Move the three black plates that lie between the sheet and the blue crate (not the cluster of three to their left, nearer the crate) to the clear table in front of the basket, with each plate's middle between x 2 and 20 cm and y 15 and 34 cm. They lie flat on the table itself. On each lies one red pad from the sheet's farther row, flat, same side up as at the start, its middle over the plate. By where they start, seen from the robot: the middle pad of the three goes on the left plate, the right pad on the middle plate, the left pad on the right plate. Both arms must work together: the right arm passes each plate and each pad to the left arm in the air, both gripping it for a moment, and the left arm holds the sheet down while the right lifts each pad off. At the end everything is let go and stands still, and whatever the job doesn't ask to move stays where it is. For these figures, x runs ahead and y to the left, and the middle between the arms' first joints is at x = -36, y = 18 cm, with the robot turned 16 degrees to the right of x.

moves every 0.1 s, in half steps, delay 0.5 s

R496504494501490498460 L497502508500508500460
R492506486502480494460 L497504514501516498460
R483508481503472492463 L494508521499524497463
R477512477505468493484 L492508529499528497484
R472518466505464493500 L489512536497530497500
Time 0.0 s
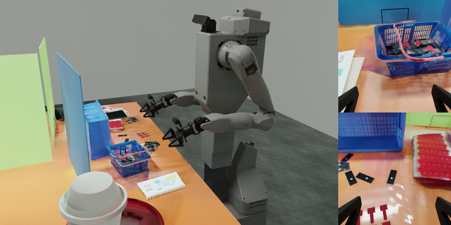C520 R453687753412537470466497594089e604674803 L496685635413536467464500593089e643674695

R466522464505464493500 L485510541497530497500
R465522462505464493500 L481508546499530497500
R466522460503464492500 L482508543499528497500
R465522462503466491500 L480508542499528497500
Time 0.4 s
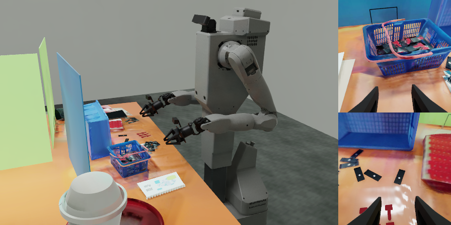C520 R451689749420541455450498587037e596675811 L494686640409537480479501598037e645674688

R462522463505466493500 L480508542498530499500
R463520461505464493500 L480508542498530499500
R464522464505464493500 L481508540497528497500
R461520467505466493500 L480508542499528497500
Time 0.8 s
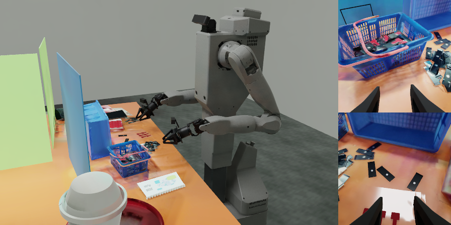C520 R446695742437546437429499570037e579676821 L491688649408539499500502600037e646674677

R460520464505466493500 L480506542498530499500
R461522462502466494500 L481508540498530499500
R463520467502470494500 L481506536496526499500
R471510481503482497500 L484502520498516499500
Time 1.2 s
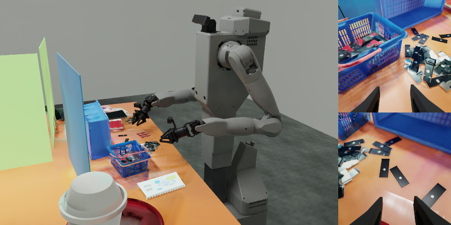C520 R441701734459552425413503550037e559675826 L487690659411541518522503598037e643674666

R477506481503484499500 L488500517500514500500
R486514480501482496500 L492502523500514500500
R490516479501482496500 L491504520498514499500
R484508486501488498500 L492500516500510500500
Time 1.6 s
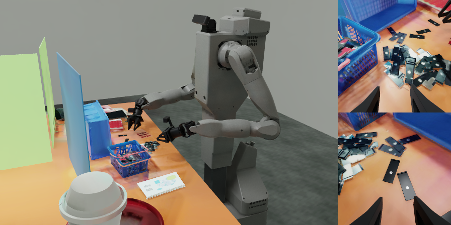C520 R436708727481555419404508528037e541672827 L483692669417543536541503591037e638674656

R488506485501490498500 L492500510500508500500
R492506486501490498500 L494502511500508500500
R496510488501488496500 L495502513500510500500
R496512488501486496500 L494502511498510499500
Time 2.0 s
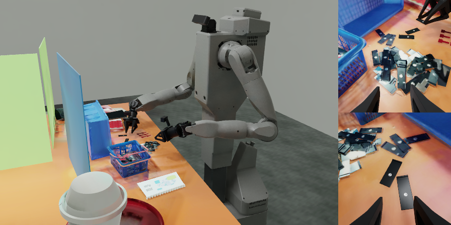C520 R433711724492557418402510516037e531670825 L481693673421543544550503586037e633674652

R493508489503488499500 L495502509498510499500
R495500492502494501500 L497500503
R498496493
R503498492
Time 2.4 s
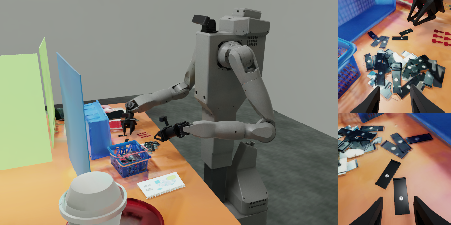C520 R431713723499557418401512509037e525669822 L480693676424543549556503583037e630675649

R505498493
R505498493
R502500494
hold
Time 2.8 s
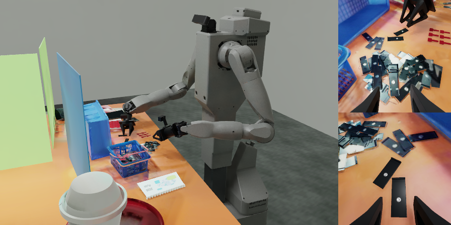C520 R430714722503558419401512505037e522668821 L479693677427544552559504581037e628675647

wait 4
R504512501
R506520502499500502500
R506526502
R506524500
R506520500
R506518500
R504518499
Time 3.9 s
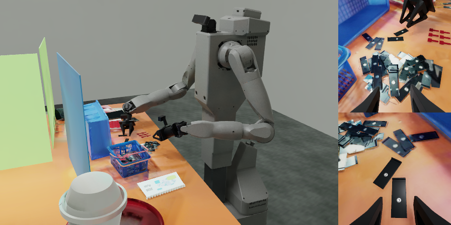C520 R430715722503558419401511504037e521668820 L479693677427544552559504580037e628674647

R504522501
R504520499
R503512499500500500487
R502508501500500500487
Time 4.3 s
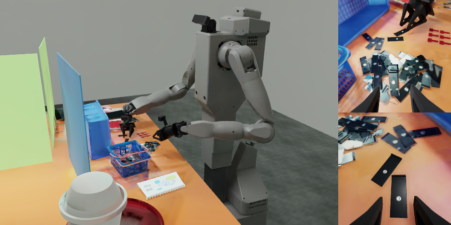C520 R430717722503558418401511504037e522669820 L479693677427544552559504580037e628674647

R504508501500500500493
R504506499
R504506499
R504506499
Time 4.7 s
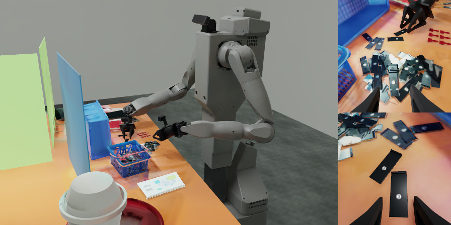C520 R430720722503558418401510504032e522669819 L479693677427544552559504580037e628674647

R504506499501500498495
R504506499501500498495
R502504501
R503504499
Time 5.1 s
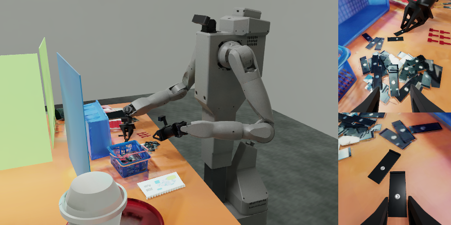C520 R430720722503558418401510504023e522669819 L479693677427544552559504580037e628674647

R502504501
R502504501
R502504501
R503504499
R503504499
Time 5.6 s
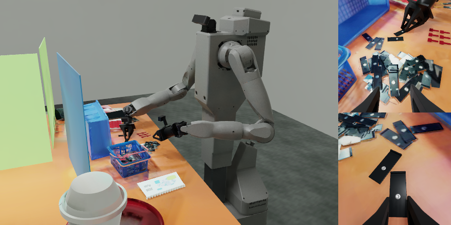C520 R430720722503557418401510503021e522669819 L479693677427544552559504580037e627675647

R502504501
R502504501
R502504501
hold
R503504499
R503494499 L493502508
R501486496 L488504517
R501480496 L476510530500514500500
R502480501500498500500 L467512539497524501500
R502472505 L453510540495530502500
R504464508499496502500 L448508543495534502500
R502470507 L459504524497522503500
R506470517 L459504525497522503500
R515464523 L459510543497530501500
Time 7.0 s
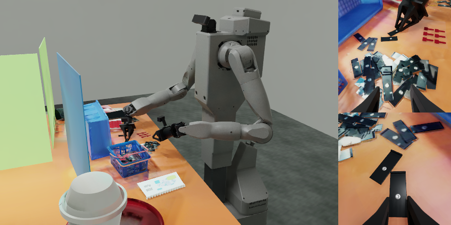C520 R431719722504558419401512504021e522669819 L477697684433545560567502574037e622675645

R515472518 L471516534496522499500
R517480523500498500500 L459500532499522504500
R523476525498496499500 L456500544499530504500
R520482522 L463510531496522501500
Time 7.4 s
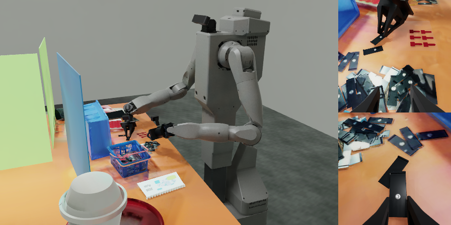C520 R433715722505559419401511502021e523668822 L469697691445544570580505560037e607676642

R520486527 L457500536499522504500
R524482528499498502500 L462504552499532504500
R522486521 L470514536497520501500
R521490525 L465500543499522504500
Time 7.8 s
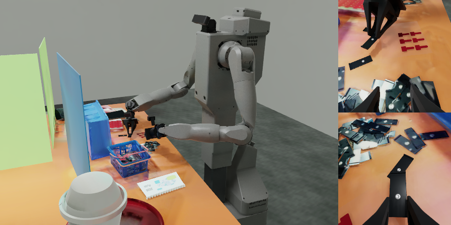C520 R437711726506558419401511500021e526667827 L466703700462547580591504541037e594676641

R522488527498498499500 L465502549499528502500
R522488521 L469510538498522499500
R518492521 L470496536499512504500
R515490518 L481498540499510502500
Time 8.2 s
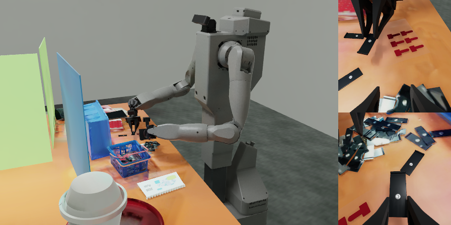C520 R442710731508559420401511499021e529666832 L460706709476549584597505524037e579674643

R515490516 L484508532498506499500
R512492513497498501500 L489508530500506500500
R509490510 L489504524
R505488508 L492502516
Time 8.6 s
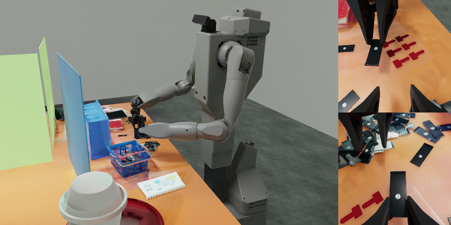C520 R446710735509559420401512498021e533665836 L455706717489548587599507509037e568673647

R504488508 L495502515
R504490508 L495504515
R504490508499498502500 L496504518
R504490508 L494502517
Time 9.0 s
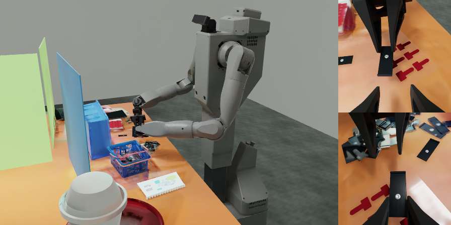C520 R449710737509559419401512497021e535664839 L453708723492548587600506505037e563673650

R501490504 L494500511
R499490502 L496500505
R497490501 L496500501
R497488501 L496500501
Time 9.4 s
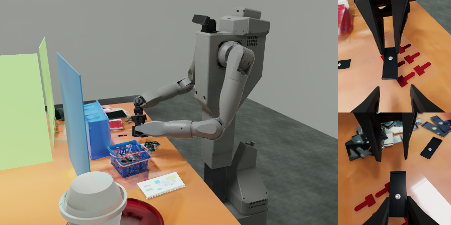C520 R451710738510559420401512497021e536664840 L453709725493548587600506505037e562673652

R496488501
R496488501 L496498501
R496492501
R497494501
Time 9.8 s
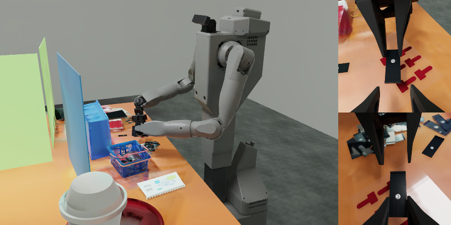C520 R452710739510559420401512496021e537663841 L453710727493548587600506505037e562673653

R498496499
hold
hold
hold
L498502510500502500500
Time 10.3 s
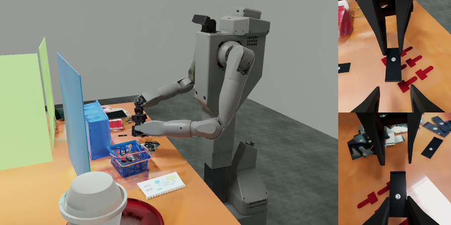C520 R451709739509558419401511496021e537663841 L452709727493548587600506505037e561673653

L499502521
L499500521
L498498516
L497500514
L497500514
L499500515
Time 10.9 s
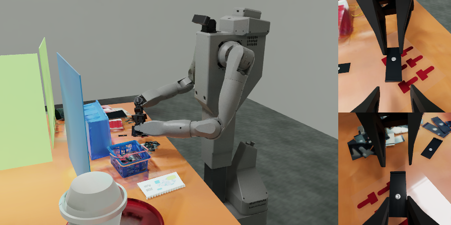C520 R451709739509558419401511496021e537663841 L452710728493549587600506504037e561673654

L498500516
L498500512
L500500506498500499480
L500500500498500499480
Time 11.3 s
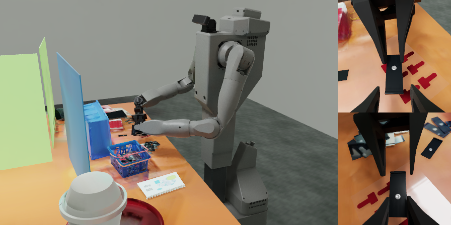C520 R451709739509558419401511496021e537663841 L452710731493548587600507504037e560673656

L501500498500500500490
hold
hold
hold
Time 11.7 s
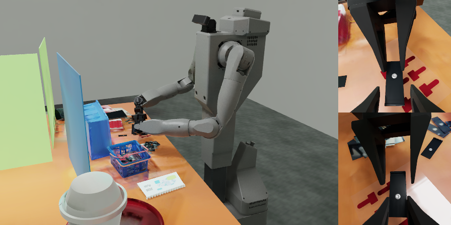C520 R451709739509558419401511496021e537663841 L452710734494548587600506504027e559673657

L500500500500500500506
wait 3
R499500502500500500518
R501500503500500500517
R496498505500506500511 L505498485
R492494505500512500500 L508496471
R492500493501516498500 L520494452498496499500
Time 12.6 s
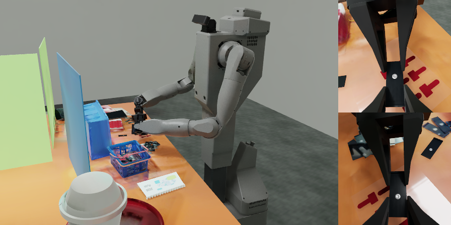C520 R451709739510558419401511496021e537663841 L452710734494549587600506504021e559673657

R493506478501518498500 L527496431498490499500
R496506482501512498500 L522500444498492499500
R499508478501508498500 L533512450497492497500
R494508476500512500500 L537506445499490497500
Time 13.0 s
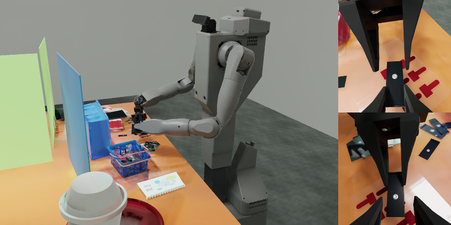C520 R449707740506558419400510500037e537664841 L452709734494549587600507503021e561673656

R489506472500514500500 L543500439498490499500
R497504478500508500500 L531506462
R496504477500508500500 L528508453498494499500
R492508476500512500500 L533504446498490499500
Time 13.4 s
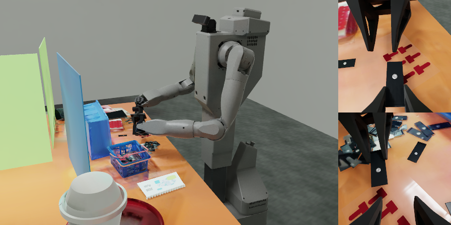C520 R447707736498558418401511510037e540666839 L455708720488551585599507510021e567673649

R489508471500514500500 L540500436498488499500
R493508468501514498500 L549508435497490497500
R493506468501512498500 L548516432497490497500
R493508468500512500500 L546512434497488497500
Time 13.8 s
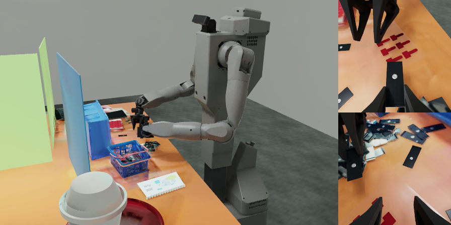C520 R445708732492557419402511518037e541669834 L461708712485552584599507514021e577674643

R488506468499514502500 L546508438499488497500
R488508468500514500500 L550512439499490497500
R491508467500514500500 L550516439499490497500
R488508468500514500500 L548518439496490499500
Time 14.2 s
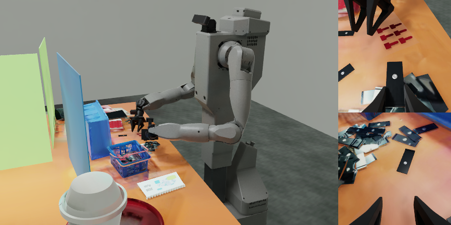C520 R443710728484558420405512528037e543672829 L468707700478552582597508521021e587673637

R491510467500514500500 L548516439496490499500
R491510467500514500500 L549516441499490497500
R492512469500512500500 L546524444499490497500
R494514475501510498500 L542530454498492499500
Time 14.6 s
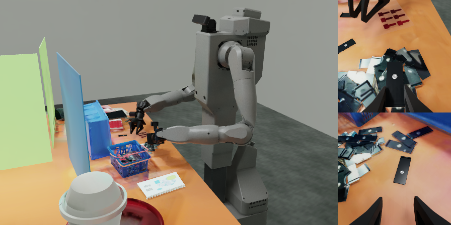C520 R441711722475558422408511537037e546675822 L476708687472553580595507529021e599671630

R494514481503510499500 L535526464498492499500
R494510483502508501500 L529520472499494497500
R495508485500506500500 L523514478
R496506492 L512506490
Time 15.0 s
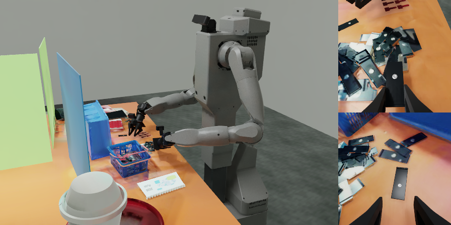C520 R439712716468557424412511546037e548678815 L484711674466555576593507536021e609668626

R498506495 L507510492500498500500
R497508497502504501500 L506514494
R496508499 L508516495500496500500
R499508496500504500500 L507518492
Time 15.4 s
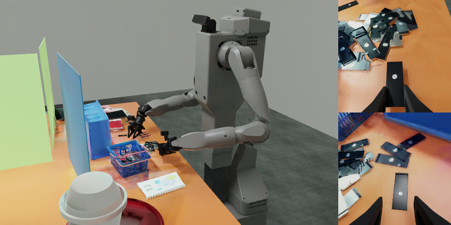C520 R438714712464557427415511551037e550680810 L489715669464556574592507539021e616666624

R499510497501504498500 L509518493
R501510496501504498500 L506518494
R501508498502504501500 L506514494
R501508498 L505510498
